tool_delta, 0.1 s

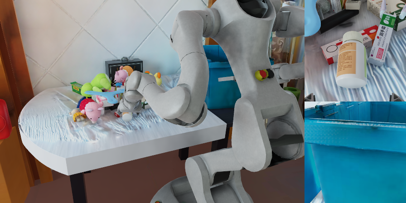R 435 393 1305, -36 34 87, 92 1 39, 119. L -119 527 1125, -15 67 73, 99 8 13, 84. Camera 611, 0 38 93, 100 -1 0

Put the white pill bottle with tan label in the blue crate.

L512498527499500501499
